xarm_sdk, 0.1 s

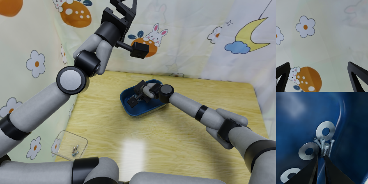R 500 112 26, 29 33 -90, 57 69 44, 10. L 454 143 547, 92 -39 8, 23 34 -91, 89. Camera 9 79 830, 53 4 -84, 8 -100 0
right.set_servo_cartesian([500.3, 112.1, 25.6, 154.0, 0.7, 140.3])
right.set_gripper_position(94)
left.set_servo_cartesian([454.2, 143.2, 546.9, -84.8, 23.7, -110.8])
left.set_gripper_position(842)

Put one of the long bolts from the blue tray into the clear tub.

right.set_servo_cartesian([502.4, 116.5, 20.7, 153.9, 0.6, 140.3])
right.set_gripper_position(92)
left.set_servo_cartesian([454.1, 143.0, 547.0, -84.8, 23.7, -110.8])
left.set_gripper_position(840)
